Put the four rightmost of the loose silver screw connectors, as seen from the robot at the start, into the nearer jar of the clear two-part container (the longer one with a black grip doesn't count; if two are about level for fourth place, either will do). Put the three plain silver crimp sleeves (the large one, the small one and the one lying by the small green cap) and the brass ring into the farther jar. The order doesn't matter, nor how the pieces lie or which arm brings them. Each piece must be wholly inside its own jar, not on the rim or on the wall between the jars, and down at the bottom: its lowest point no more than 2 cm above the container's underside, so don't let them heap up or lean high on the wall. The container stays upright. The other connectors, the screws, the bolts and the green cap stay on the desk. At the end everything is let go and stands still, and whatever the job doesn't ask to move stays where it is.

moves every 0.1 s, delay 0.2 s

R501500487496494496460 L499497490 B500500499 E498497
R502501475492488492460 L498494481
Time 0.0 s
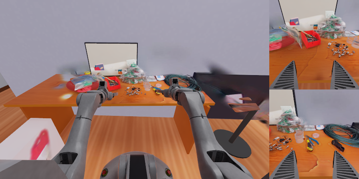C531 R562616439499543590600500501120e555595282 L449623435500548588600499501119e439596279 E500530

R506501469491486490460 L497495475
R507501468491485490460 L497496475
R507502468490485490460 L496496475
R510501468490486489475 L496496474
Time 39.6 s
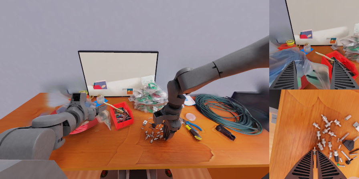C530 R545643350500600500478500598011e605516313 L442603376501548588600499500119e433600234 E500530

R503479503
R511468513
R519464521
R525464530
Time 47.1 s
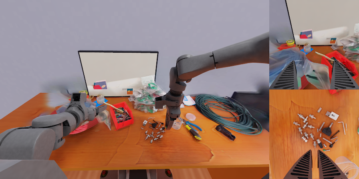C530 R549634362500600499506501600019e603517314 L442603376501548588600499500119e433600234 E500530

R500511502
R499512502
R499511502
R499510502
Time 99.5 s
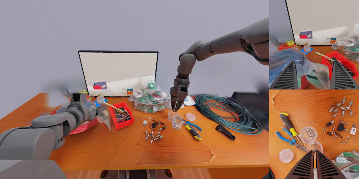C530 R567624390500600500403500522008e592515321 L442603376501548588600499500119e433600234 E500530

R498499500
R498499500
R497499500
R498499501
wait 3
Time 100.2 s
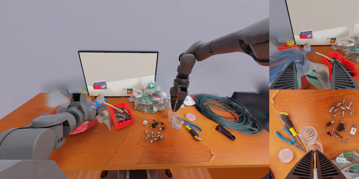C530 R566624390500600500402500522008e591516321 L442603376501548588600499500119e433600234 E500530

hold
R499509500
R500518501
R501521501
R501519501
R501513501
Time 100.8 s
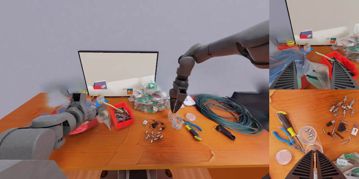C530 R566629390499600500402500522008e590518322 L442603376501548588600499500119e433600234 E500530

R501508501
R501504501
R501502501
R501501501501501499514
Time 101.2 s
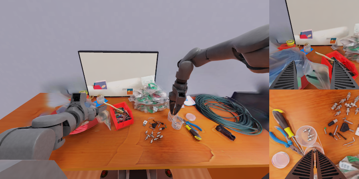C530 R566633390499600500402500522008e590521322 L442603376501548588600499500119e433600234 E500530

R501501501
R504499502
R504499501500500499495
R502500499500500500495
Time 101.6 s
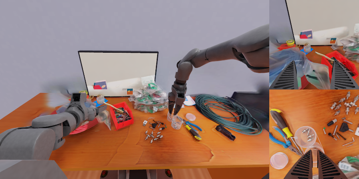C530 R565633390499600500402499522017e590521322 L442603376501548588600499500119e433600234 E500530

R501501499500500500496
hold
hold
hold
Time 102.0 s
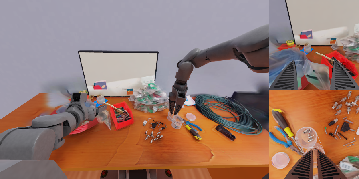C530 R566633390500600500402500522012e590520322 L442603376501548588600499500119e433600234 E500530

R500482501
R500465501
R501456501
R504456502
R509457505500500500540
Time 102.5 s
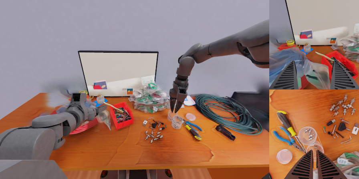C530 R567623391500600500403500522012e591516321 L442603376501548588600499500119e433600234 E500530

R514458508500500500540
R509476505500499500529e498503501
R501493501500499500510e500504500
R501502497499500500505
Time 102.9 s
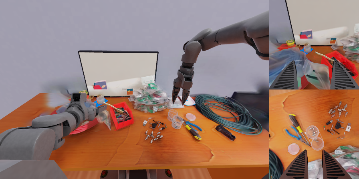C530 R570607394500600501402500522054e591512321 L442603376501548588600499500119e433600234 E500530

R501502497
R499501498
R498501499
hold
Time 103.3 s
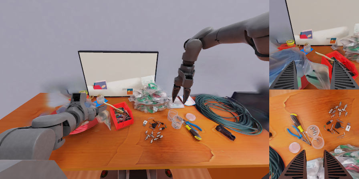C530 R571608393501600500402501522058e590513321 L442603376501548588600499500119e433600234 E500530

hold
hold
hold
hold
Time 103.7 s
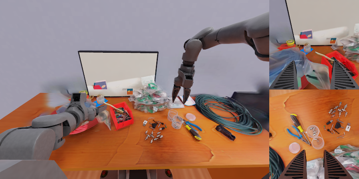C530 R571608393500600500403500522058e591513321 L442603376501548588600499500119e433600234 E500530

hold
hold
hold
hold
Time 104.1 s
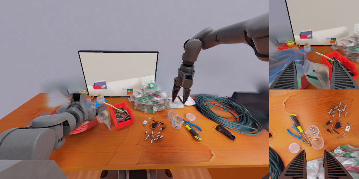C530 R571608393500600500403500522058e590513321 L442603376501548588600499500119e433600234 E500530

hold
hold
hold
hold
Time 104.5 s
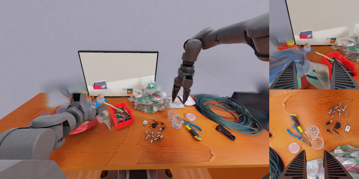C530 R571608393500600500402500522058e590513321 L442603376501548588600499500119e433600234 E500530

hold
hold
hold
hold
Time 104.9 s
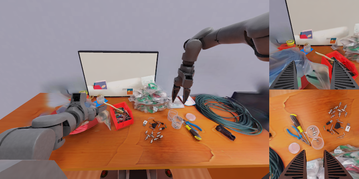C530 R571608393500600500402500522058e590513321 L442603376501548588600499500119e433600234 E500530

done
